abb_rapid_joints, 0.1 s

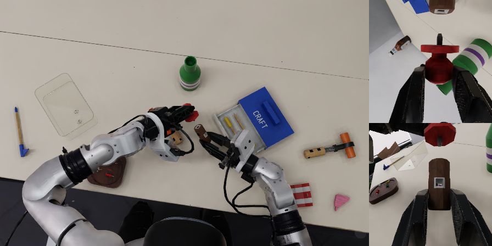R joints -18 -34 20 -6 44 18 38, 289 -18 77, 42 90 -11, 85 -43 -31, 22. L joints -50 61 -47 -19 48 -10 -29, 338 38 136, 62 -61 -49, 10 68 -73, 25. Camera 88 7 970, 25 3 -97, 14 -99 0
T_ROB_R: MoveAbsJ [-17.9,-34.0,19.7,-5.9,44.3,17.9,38.0], vmax, fine, tool0;
T_ROB_R: g_MoveTo 21.5;
T_ROB_L: MoveAbsJ [-50.2,61.1,-47.2,-19.3,48.2,-10.4,-29.0], vmax, fine, tool0;
T_ROB_L: g_MoveTo 25.3;

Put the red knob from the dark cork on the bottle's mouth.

T_ROB_R: MoveAbsJ [-19.4,-34.1,20.2,-4.2,43.2,16.9,40.6], vmax, fine, tool0;
T_ROB_R: g_MoveTo 0.0;
T_ROB_L: MoveAbsJ [-52.6,60.2,-47.9,-18.5,50.1,-10.3,-31.1], vmax, fine, tool0;
T_ROB_L: g_MoveTo 0.0;
